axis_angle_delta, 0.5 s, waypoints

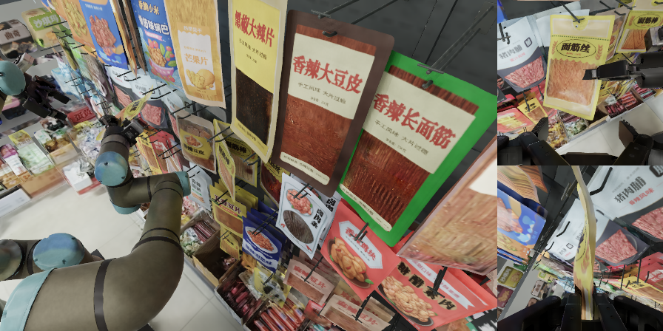R 366 456 1209, 50 83 -23, 32 -43 -84, 11. L 252 529 1283, 53 -29 -80, -47 -88 1, 88. Camera 93 -370 1816, 50 45 -73, 67 -74 1

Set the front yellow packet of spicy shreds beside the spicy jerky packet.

right position: 0.9 -0.3 -0.3; rotation: 0.48 -0.78 -0.40 0.6; gripper: 0.0
left position: 0.0 0.0 0.0; rotation: 0.72 0.69 -0.11 0.1
